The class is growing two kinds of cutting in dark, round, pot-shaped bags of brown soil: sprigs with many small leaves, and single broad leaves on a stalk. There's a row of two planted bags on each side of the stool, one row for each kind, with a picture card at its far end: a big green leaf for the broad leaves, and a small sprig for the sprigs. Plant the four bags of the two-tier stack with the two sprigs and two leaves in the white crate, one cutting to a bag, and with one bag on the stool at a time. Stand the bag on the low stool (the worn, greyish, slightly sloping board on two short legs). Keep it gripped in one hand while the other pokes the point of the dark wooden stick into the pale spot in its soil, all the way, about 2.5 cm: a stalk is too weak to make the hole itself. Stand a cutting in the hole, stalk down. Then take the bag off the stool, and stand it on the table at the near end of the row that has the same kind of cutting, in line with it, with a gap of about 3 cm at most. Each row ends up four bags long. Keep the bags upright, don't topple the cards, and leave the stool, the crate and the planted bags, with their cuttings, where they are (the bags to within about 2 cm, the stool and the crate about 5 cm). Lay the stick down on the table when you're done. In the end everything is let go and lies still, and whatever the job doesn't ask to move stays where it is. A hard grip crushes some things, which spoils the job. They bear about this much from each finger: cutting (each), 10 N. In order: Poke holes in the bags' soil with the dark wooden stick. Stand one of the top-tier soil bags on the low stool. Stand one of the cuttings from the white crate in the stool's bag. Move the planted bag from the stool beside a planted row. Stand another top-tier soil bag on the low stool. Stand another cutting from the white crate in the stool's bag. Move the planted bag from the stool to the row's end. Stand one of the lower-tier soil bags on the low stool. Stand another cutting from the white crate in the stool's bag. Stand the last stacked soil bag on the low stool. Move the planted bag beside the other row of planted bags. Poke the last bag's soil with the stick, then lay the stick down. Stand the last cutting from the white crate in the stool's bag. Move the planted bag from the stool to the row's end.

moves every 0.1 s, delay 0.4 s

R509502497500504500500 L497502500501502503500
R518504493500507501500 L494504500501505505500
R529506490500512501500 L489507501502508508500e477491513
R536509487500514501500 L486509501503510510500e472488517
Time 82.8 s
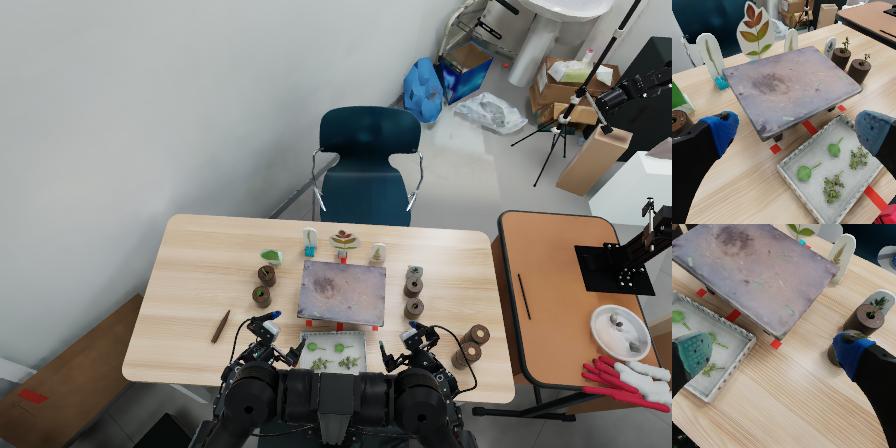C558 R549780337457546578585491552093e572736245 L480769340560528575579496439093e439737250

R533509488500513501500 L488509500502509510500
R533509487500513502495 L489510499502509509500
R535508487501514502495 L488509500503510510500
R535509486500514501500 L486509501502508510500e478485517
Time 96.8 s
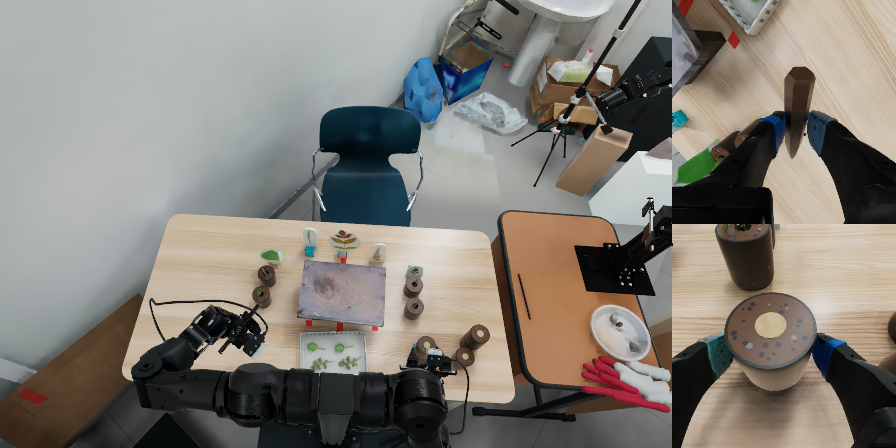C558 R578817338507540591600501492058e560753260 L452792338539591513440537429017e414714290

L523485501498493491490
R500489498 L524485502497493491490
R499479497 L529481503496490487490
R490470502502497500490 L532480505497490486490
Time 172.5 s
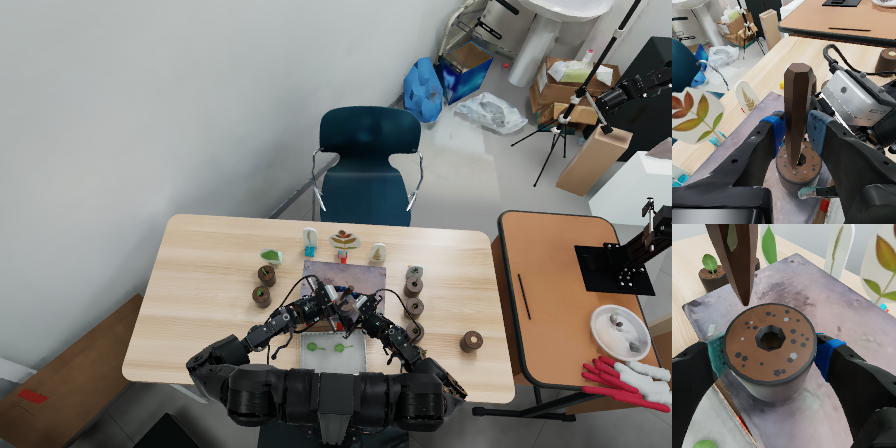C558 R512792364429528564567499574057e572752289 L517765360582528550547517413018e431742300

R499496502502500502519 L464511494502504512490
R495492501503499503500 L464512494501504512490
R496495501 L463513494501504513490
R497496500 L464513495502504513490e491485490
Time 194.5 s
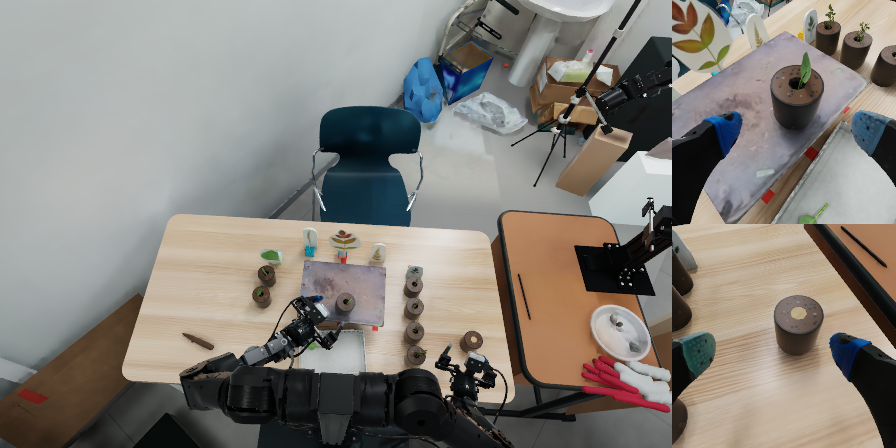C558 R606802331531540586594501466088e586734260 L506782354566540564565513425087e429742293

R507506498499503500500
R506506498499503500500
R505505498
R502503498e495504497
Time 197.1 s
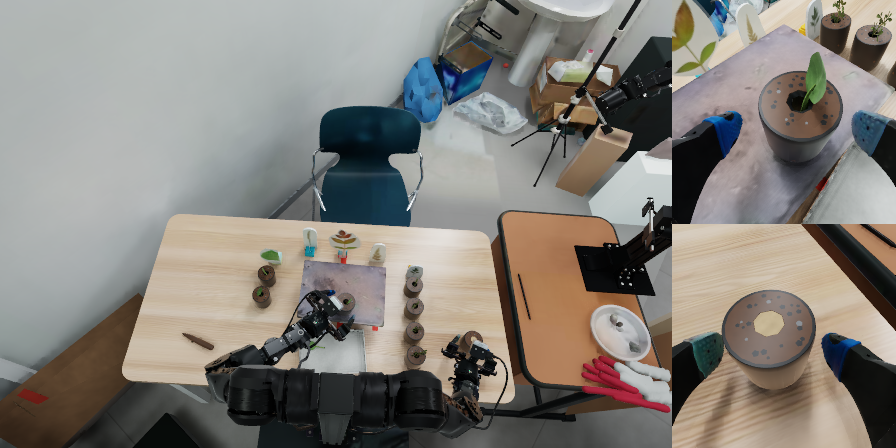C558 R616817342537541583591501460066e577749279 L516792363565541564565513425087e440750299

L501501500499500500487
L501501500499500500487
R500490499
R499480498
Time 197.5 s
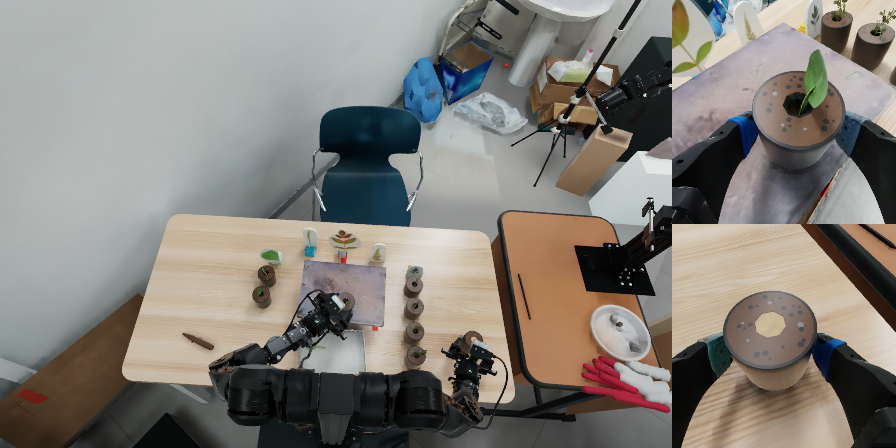C558 R616817342537541583591500460058e577749279 L517793364566541564565513425058e442751300

R489465501502496500490 L500490500
R478455507504492500490 L499480500
R469458511504489500490 L487475500501496499490
R469466510503489500490 L476472503502493497490
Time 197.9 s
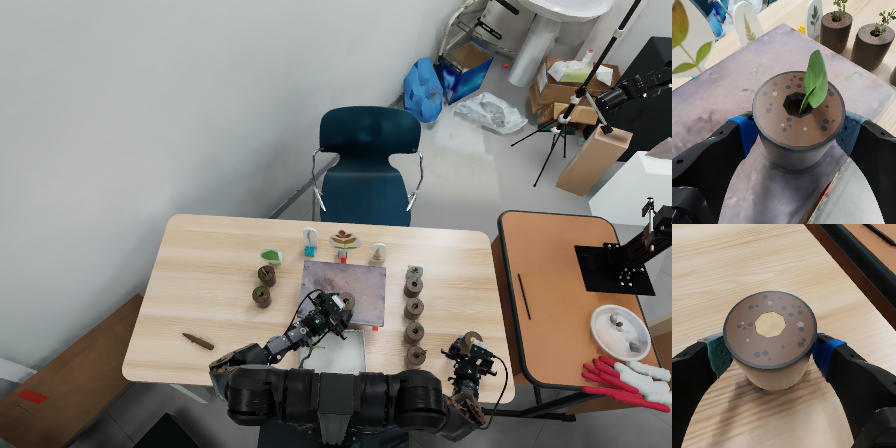C558 R616816341537543582591500459058e578747276 L517793364566541564565513425058e442751300

R470470509503490501490 L469476501501492497490
R483479507503494501490 L482485499501496498490
R482480508503494501490 L481487499501495498490
R477477508502492500490 L473487499500493497490
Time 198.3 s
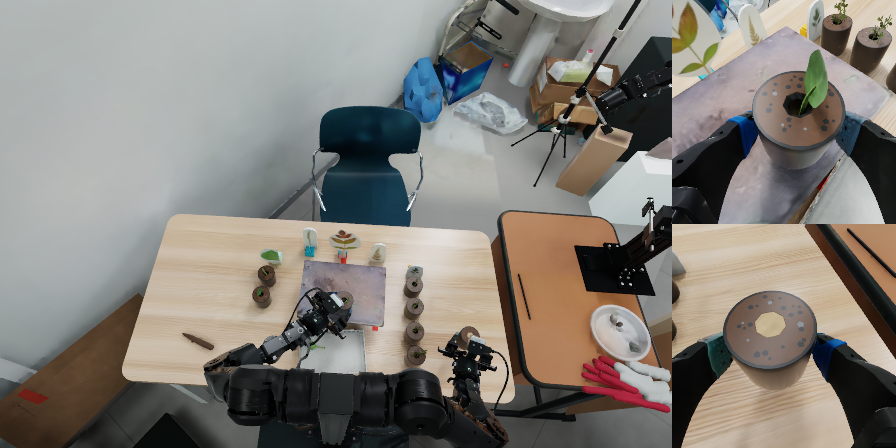C558 R608803342529542586595499469058e586738265 L513788363563543565567512427058e439749299

R470471511503489500490 L462486500501490498490
R480479508503493500490e503493496 L477489500502494499490e490492486
R479482508503493500490e501495497 L478492499502495498490
R474480508503492501490 L471495499501493497490
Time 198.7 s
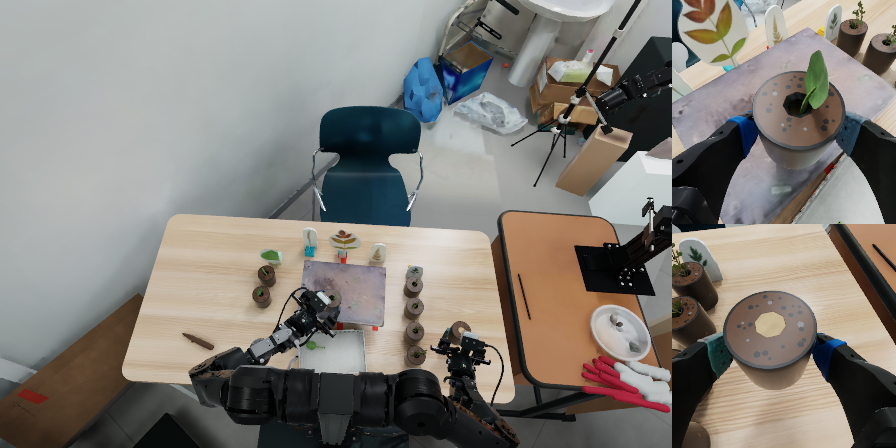C558 R599796343520542588597501478058e589732263 L504784362559542569573509432058e432745295

R466476509504488501490 L462498499500491498490
R480481508504492500490 L476497500501494499490
R479483508503492500490 L478499500502494499490
R472482509503490500490 L472502499501493498490
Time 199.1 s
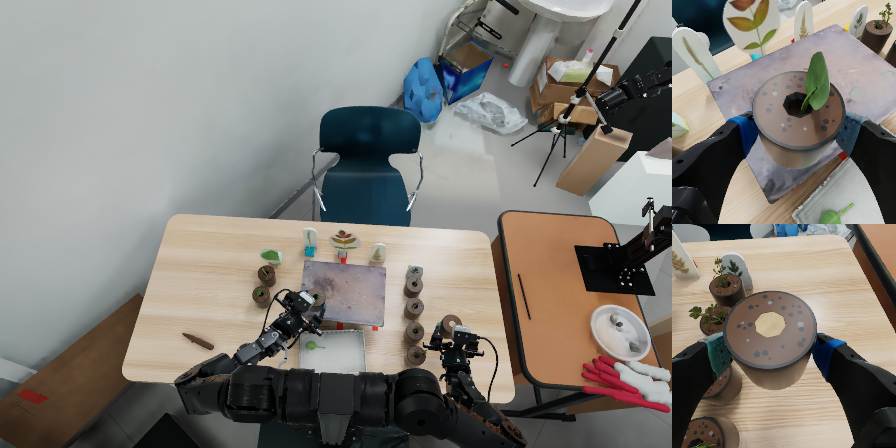C558 R590790346510541590599501488058e591728263 L492782362552541575580508440058e427741290

R464479510503488500490 L462509499500491499490
R477484508503493500490 L475505500501494500490
R476486509504492501490 L478507500501495499490
R470487509503489501490 L474510501502494498490
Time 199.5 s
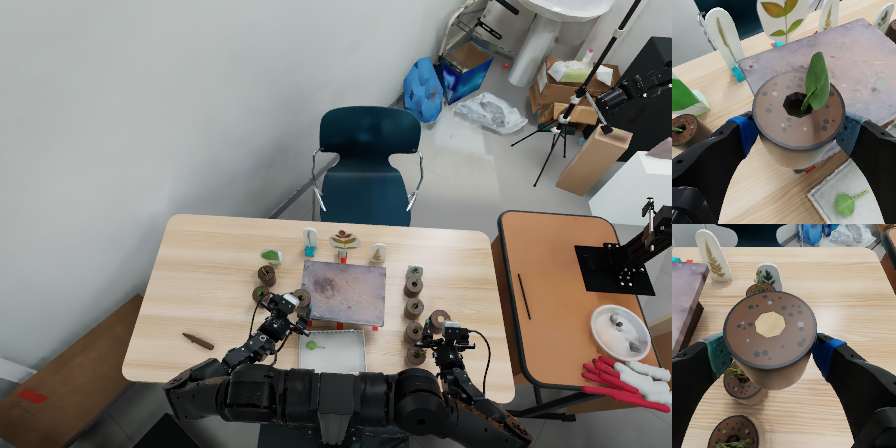C558 R581784348499540592600502500058e593725264 L482783362546541579585506448058e423737286

R462484511504487501490 L464517500500491499490
R475486509504491501490 L476511499500495500490
R474489508504492501490 L480511500501496500490
R467492508503489501490 L476514501502494499490
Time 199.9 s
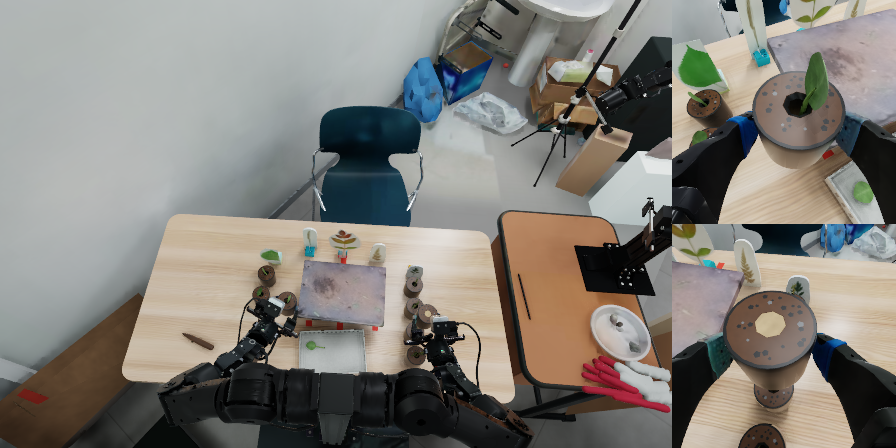C558 R571780350488539591599501512058e594724265 L471787361539540583589504455058e422735284

R459490510503487502490 L469521500500492499490
R475490509503492502490 L481513500500495499490
R474493509504492502490 L482513501501496499490e507510496
R467497509504489501490 L480516502502495498490
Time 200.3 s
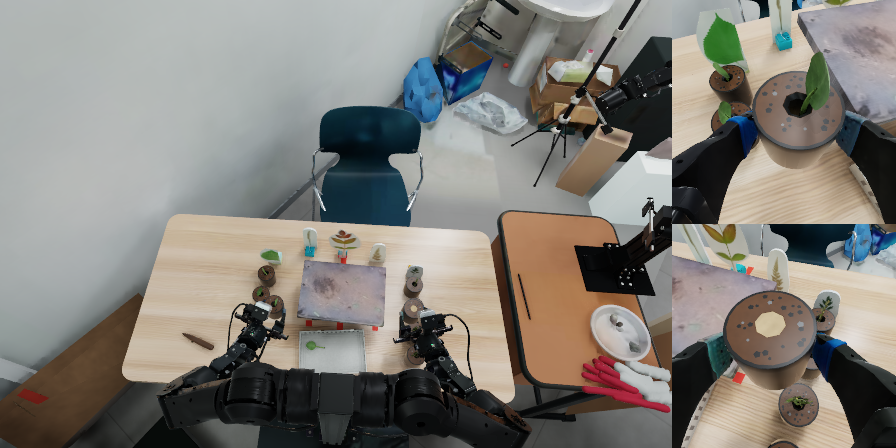C558 R560778353476538589597501526058e593726268 L461793361533541585593503463058e422735283

R459498509503486502490 L472525500500493499490
R476496508503492502490 L481515500500496500490
R477498508503493502490e489517506 L489511503502497500490
R469503508503490501490 L494513504503498499490
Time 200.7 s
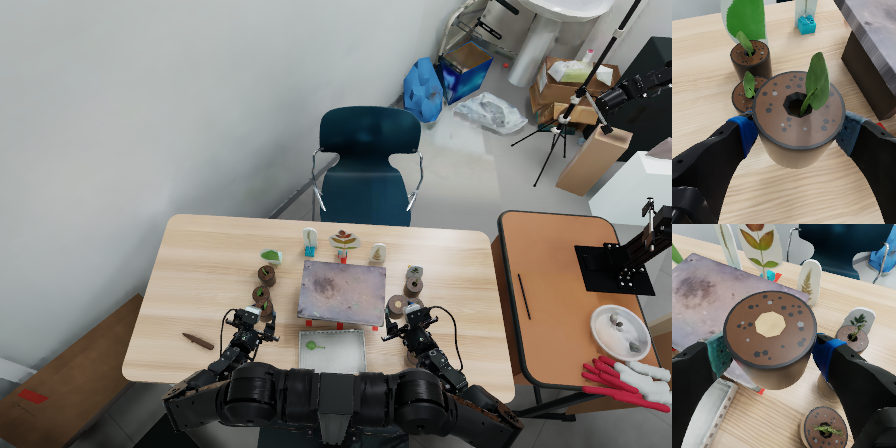C558 R548777356464537586592500538058e591731270 L453801360527541587595501470058e424738282

R462504509503488502490 L492520502
R477499508503492502490 L494512501
R478502508503493502490 L496507503
R471507509503491501490 L500506503
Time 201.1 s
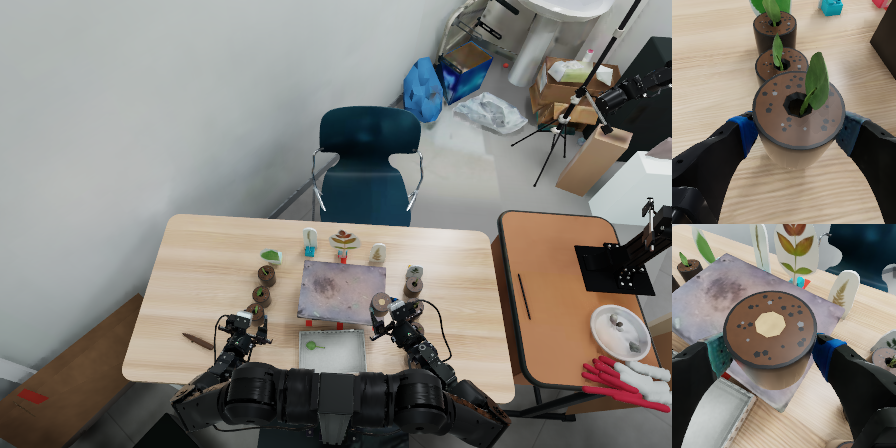C558 R537779358452535581586500551058e588738274 L446809360522542588597501475058e428743282

R462510509502488502490 L501510503
R477503507502492502490 L500506502
R481507507503494502490 L499500503501500500525
R477515507503492502490 L500500500500500500525
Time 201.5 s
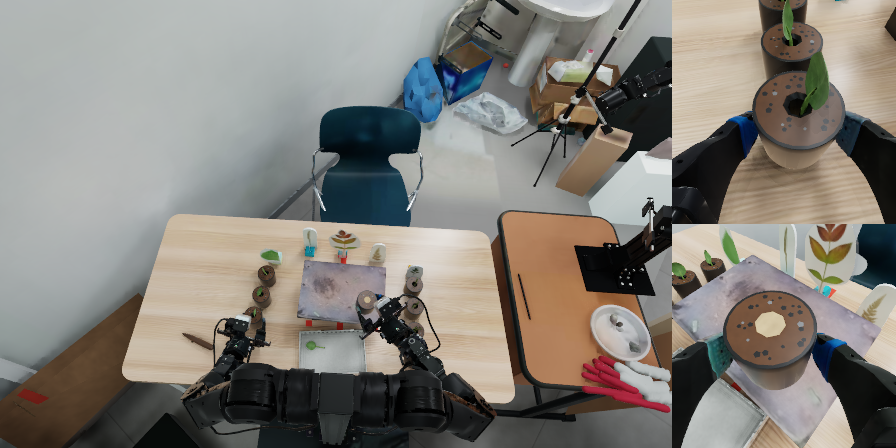C558 R527783361443534575579500561058e583744278 L444815360521542588597501476058e432747284

R476515505501492502490 L500500500500500500518
R487512505501497502490
R495512506502499502490
R497507503 L499494491
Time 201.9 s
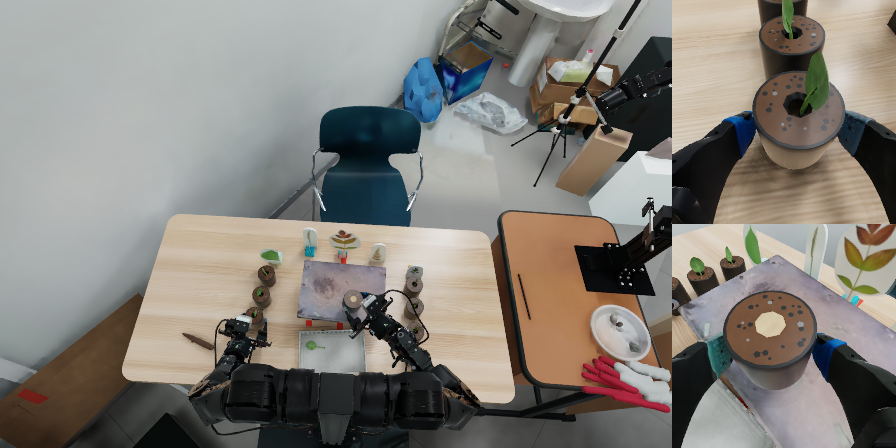C558 R517788363434532568572499570058e577749284 L444817360521540589597501477071e434749286

R498503501 L497489482
R499502500 L492484473499501501500
R499502500 L491481471499503503500
R499503500 L492482473499503503500
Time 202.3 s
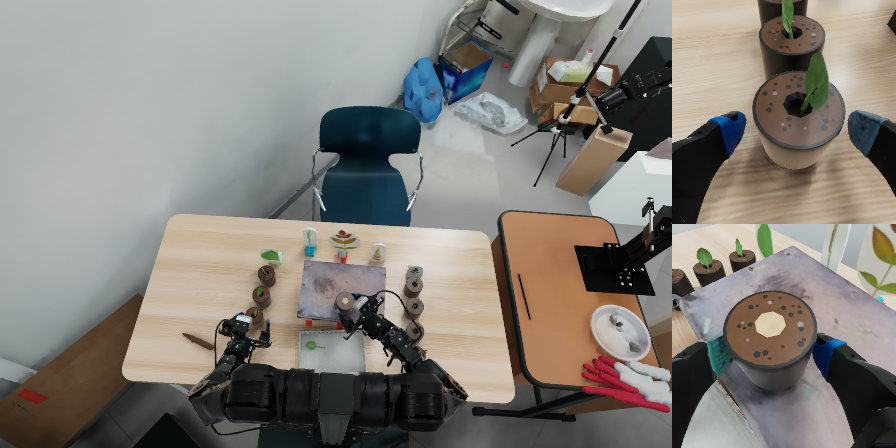C558 R513793364430530565568499573058e572752288 L445816360521540589597500476081e433748285

R499503499 L491489483497507506500
R499503499 L489495492494512510500
R499502499 L487497498494515512500
L488498498494515512500
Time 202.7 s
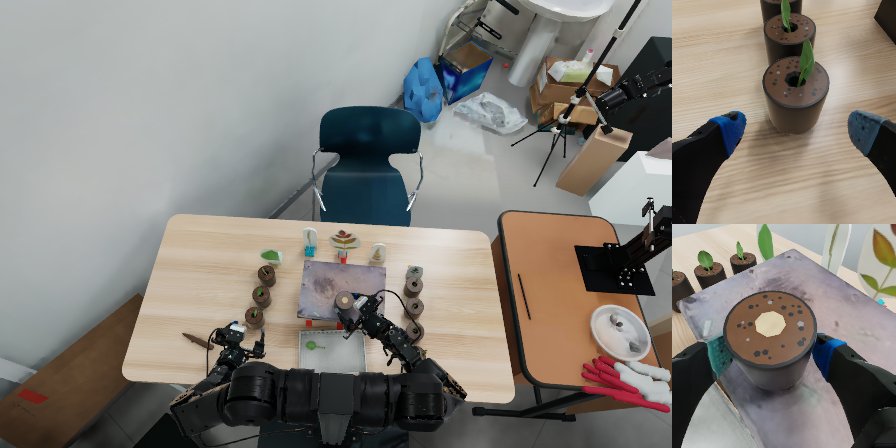C558 R512793364430529565568499573058e572752289 L441811350522543588596503474081e427741279

L488500497493514512500
L486499497493514513500
L487499497494515512500
L486499497494515512500
